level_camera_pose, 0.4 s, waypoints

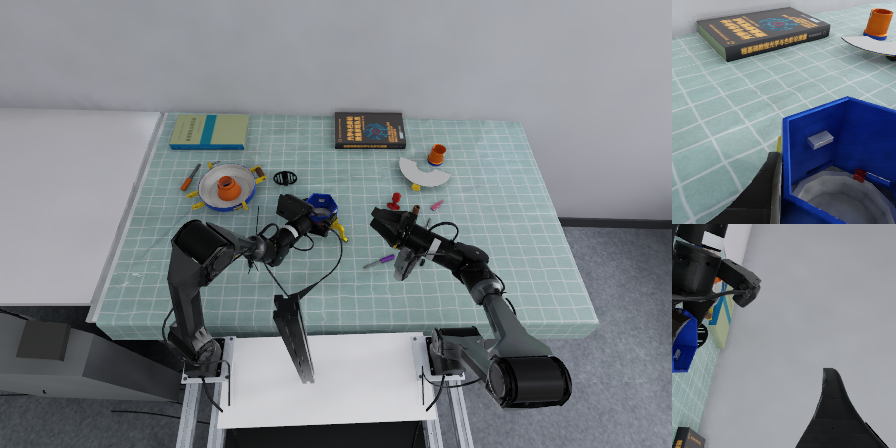R 103 668 422, -85 -1 52, -3 -100 -6, 39. L -35 867 579, 52 32 79, 84 -1 -55, 88. Camera 968, 1 85 52, 100 -2 0
R526667355415499552497400494039 L491717395552532579584499445088

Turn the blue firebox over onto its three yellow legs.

R526667355415499552497400494040 L492715395555528579582500443046
